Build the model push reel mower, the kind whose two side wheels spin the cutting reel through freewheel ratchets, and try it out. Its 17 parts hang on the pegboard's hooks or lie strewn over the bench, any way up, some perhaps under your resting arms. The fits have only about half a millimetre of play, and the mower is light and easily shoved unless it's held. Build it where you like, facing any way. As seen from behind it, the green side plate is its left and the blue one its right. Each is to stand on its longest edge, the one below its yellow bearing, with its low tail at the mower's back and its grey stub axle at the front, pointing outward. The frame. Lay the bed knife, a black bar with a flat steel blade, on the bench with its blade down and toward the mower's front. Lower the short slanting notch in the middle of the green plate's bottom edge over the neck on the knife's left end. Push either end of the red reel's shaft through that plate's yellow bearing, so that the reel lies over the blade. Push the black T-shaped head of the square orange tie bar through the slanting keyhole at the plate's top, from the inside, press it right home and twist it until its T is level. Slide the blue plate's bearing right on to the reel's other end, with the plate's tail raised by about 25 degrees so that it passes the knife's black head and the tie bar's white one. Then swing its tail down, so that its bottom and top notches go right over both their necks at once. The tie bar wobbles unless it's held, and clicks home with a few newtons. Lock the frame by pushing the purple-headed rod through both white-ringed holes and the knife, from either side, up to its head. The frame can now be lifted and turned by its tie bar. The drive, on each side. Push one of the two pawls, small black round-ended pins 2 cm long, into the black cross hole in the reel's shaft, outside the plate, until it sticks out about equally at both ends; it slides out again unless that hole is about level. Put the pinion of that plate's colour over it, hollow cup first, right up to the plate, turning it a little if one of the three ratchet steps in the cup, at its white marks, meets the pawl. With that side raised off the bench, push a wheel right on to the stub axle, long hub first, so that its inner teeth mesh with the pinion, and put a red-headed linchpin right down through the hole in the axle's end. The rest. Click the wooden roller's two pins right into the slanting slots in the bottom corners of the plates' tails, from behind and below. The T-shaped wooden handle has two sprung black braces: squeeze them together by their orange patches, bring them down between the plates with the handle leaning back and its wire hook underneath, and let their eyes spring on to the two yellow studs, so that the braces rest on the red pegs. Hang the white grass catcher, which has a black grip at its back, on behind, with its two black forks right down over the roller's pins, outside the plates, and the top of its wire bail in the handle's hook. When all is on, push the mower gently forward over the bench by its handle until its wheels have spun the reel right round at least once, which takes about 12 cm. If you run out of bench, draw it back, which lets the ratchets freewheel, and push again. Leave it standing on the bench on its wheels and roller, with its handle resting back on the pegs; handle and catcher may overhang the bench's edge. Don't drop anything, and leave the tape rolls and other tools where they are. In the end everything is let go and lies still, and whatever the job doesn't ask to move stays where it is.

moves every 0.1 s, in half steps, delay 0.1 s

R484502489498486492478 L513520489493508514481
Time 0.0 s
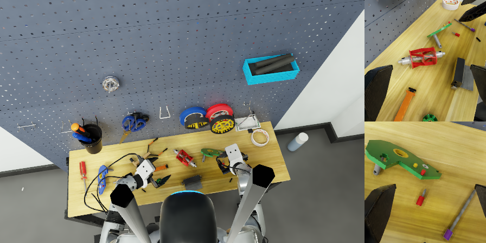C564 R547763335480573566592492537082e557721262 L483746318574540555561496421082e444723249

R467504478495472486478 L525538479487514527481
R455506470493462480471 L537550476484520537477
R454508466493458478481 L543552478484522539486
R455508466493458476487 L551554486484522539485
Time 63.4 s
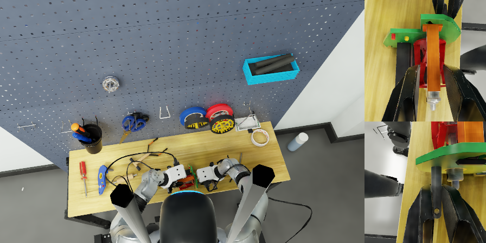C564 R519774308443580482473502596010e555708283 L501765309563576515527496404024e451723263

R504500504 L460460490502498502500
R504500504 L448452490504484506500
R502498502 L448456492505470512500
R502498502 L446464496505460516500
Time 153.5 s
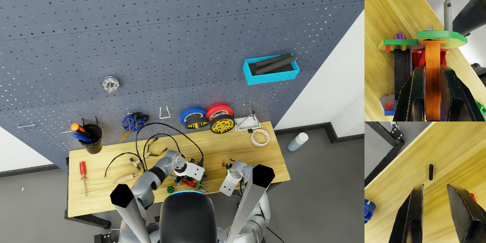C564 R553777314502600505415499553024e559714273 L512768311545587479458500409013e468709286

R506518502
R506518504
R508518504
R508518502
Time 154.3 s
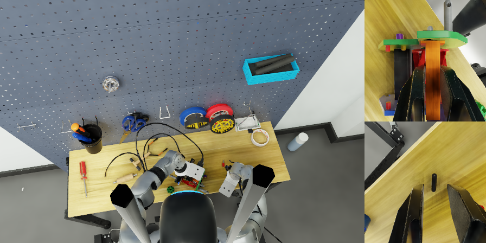C564 R553783314502600504415499553024e557714276 L512768311545587479458500409013e468709286

R506502502500498496477
R506500502500498496489
R504500502
R506500502
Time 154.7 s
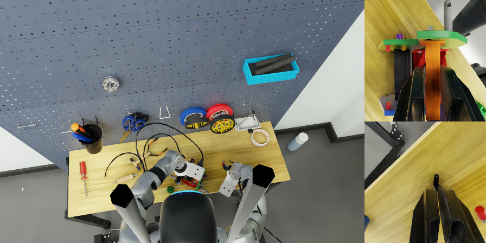C564 R553783314503600505415500553004e557714276 L512768311545587479458500409013e468709286

R504500502
hold
hold
hold
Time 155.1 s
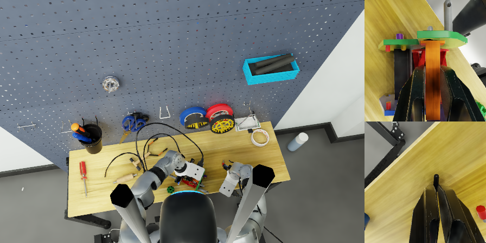C564 R554783315504600505415501552004e557714276 L512768311545587479458500409013e468709286

hold
R500476498
R500450498
R482426507507500514498
R471416515513498523498
R473440513511496521498
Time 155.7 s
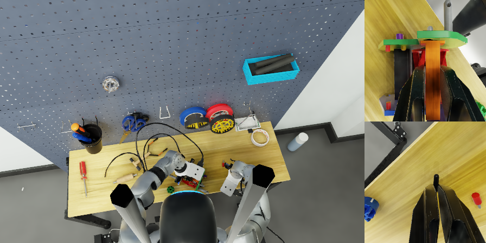C564 R554776314503600505415499553004e560714273 L512768311545587479458500409013e467709286

R467446515513496527498 L496474504
R459446514517494533498 L494448506502500498490
R448436510520494541498 L487434511504502492490
R442432505522494543498 L493426520509504482490
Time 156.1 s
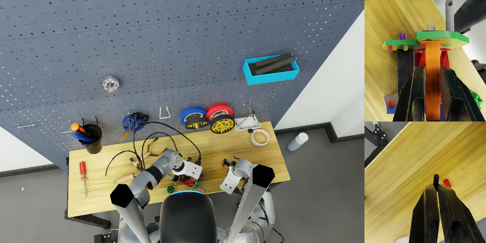C564 R548767316487598513415482550004e563714270 L508766312542589482461500408013e463709286

R436432497522494541498 L485432531515502477490
R434432493522494541498 L482438533517502473490
R452448496519496529498 L493452524513504477490
R448460502519496531498 L504464534519504473490
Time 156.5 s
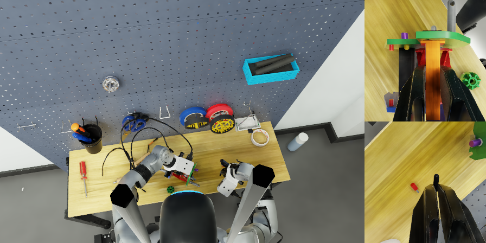C564 R538757315465591522420459544004e564716265 L502759316548587488462508408013e455707285

R442468505520496535498 L508474546526502467490
R435492521522494541498 L516498541521500473490
R442516537522494541498 L533516530515500481490
R469524527513496525498 L535510514507504488490
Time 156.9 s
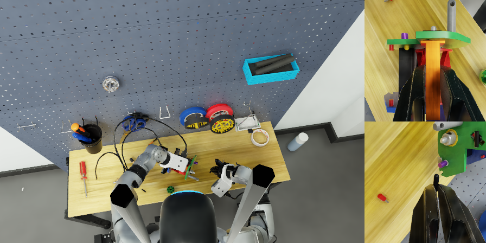C564 R526754319443576533433435534004e562718263 L503760321559580497465523409013e455708285

R481530525509496518498 L524494509506504492490
R483530527509496516498 L503482514506502496490
R479536529507496516498 L509478512506502494490
R483534521505498514498 L514480509504504494490
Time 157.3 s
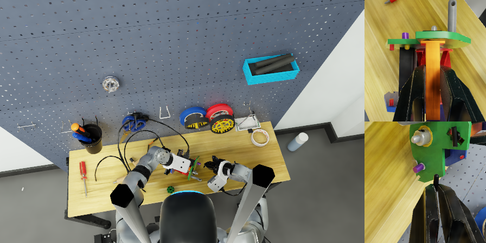C564 R522758324436568536438427529004e559718268 L504762322560580497465523409013e459709285

R487530515503498512498 L514480509504504494490
R491522512504500508498 L512482509504502494490
R490518506502498508498 L508486504
R486512501504500508498 L506490502
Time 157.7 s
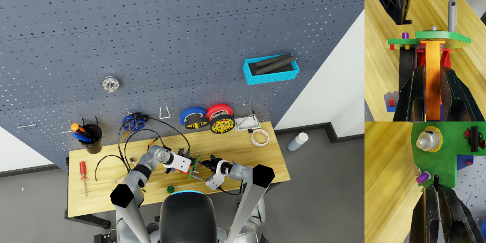C564 R520763327432563537442423527004e557717272 L505761322561579498464525410013e459708286

R486510501504500508498 L504494502
R486508501504500508498
R488510501502498506498
R490508502504498506498
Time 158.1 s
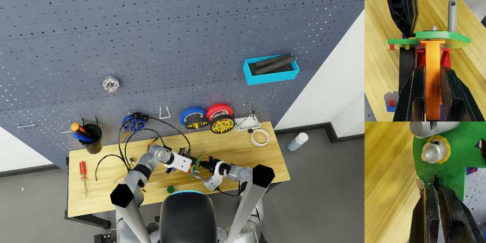C564 R518766327429560537445420525004e555717274 L506760322562578498464526410013e459708286

R492502502
R496500500
R496496502
R496496502
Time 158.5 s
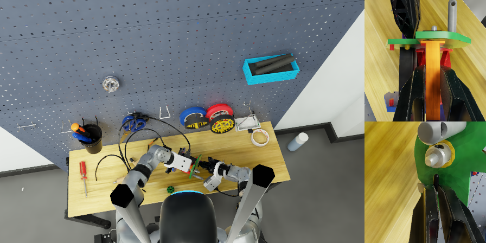C564 R517767327428559537446419524004e554717274 L506760323562578498464526410013e459708286

R496496502
R496494502
R496494502
R496494502
R498496502
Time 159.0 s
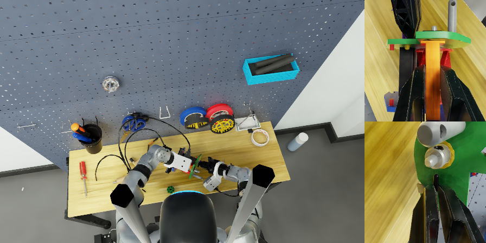C564 R517767327428559537446419523004e554717274 L506760323562578498464526410013e459708286

hold
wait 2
R500502496498504500498 L500500498506500496490
R502504494 L498500498512498495490
R502504492498506502498 L500500494516500493490
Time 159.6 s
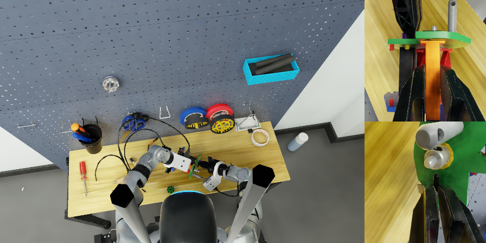C564 R517767327428558538447419525004e554717274 L505760323563578500466528410013e458708285

R502504492 L504502490518502493490
R500504494 L504502492512502495490
R500500498 L504500496508502498490
L504500498
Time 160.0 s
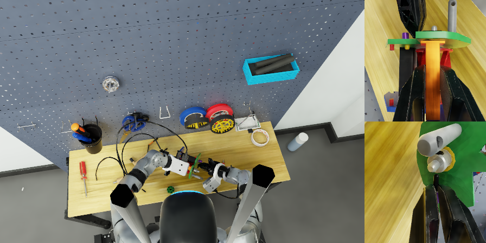C564 R517767326428558539448418526004e555718272 L505760322566575507468536413013e454710282

L502502496
L500504496
L500504496
hold
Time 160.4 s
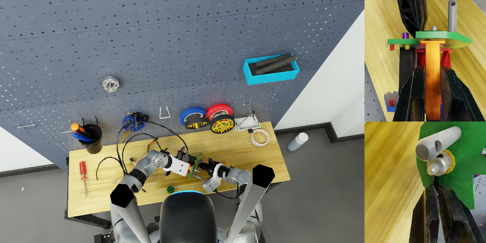C564 R517767326428558539448418526004e555718272 L505760322566575508467537413013e454710282

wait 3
R500502500
R498502500
R498502498
R496502494
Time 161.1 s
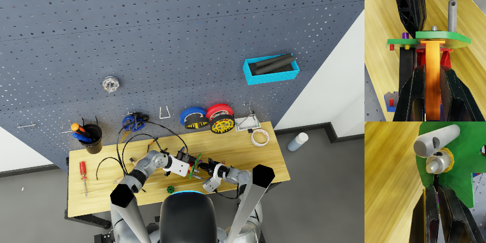C564 R517767325429558539448419526004e555719272 L505760322566575508467538413013e454710282

R494502492
R492500494
R494498496
R494498498
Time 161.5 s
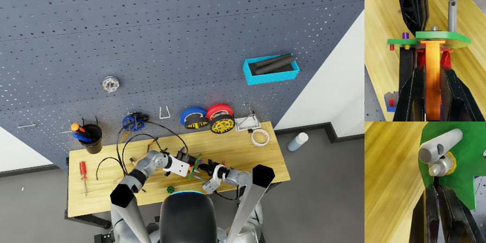C564 R517768325429558539448419526004e555719271 L505760322566575508467538413013e454710282

hold
hold
hold
hold
